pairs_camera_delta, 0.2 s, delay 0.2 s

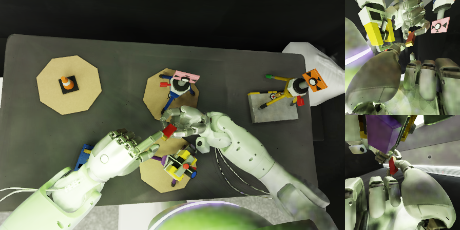R -5 42 628, -53 40 -75, 81 50 -30, 22, tips -49 -75 197, -47 -105 196, -29 -73 101, -9 -77 96, 11 -85 87. L -39 65 581, 71 -34 62, 21 -74 -64, 30, tips -45 77 195, -45 116 195, -23 80 98, -2 81 92, 15 86 84. Camera 857, 19 -16 -97

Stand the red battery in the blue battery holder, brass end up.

R: position x=+0 y=+0 z=+0 grip=-13 thumb thumb_x=+0 thumb_y=+0 thumb_z=+0 | L: position x=+6 y=-3 z=+6 rotation rx=-0.3 ry=+0.4 rz=-0.7 grip=+1 ring ring_x=+0 ring_y=+0 ring_z=+0
